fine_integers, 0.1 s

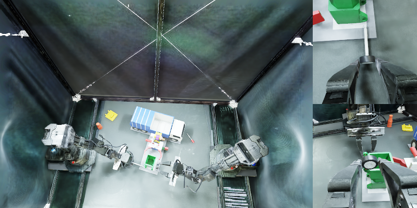R -75 -33 183, 23 94 -24, 97 -24 -3, 26. L -31 137 27, -19 -68 -71, -96 27 1, 27. Camera -218 11 1257, 44 -2 -90, 3 -100 3
-7524,-3253,18252,-15913,-12158,-12217,2589,-3133,13745,2689,14816,-19444,6079,2744

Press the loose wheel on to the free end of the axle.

-8135,-4941,14646,-16172,-12246,-12463,1846,-3134,13751,2686,14828,-19451,6064,0
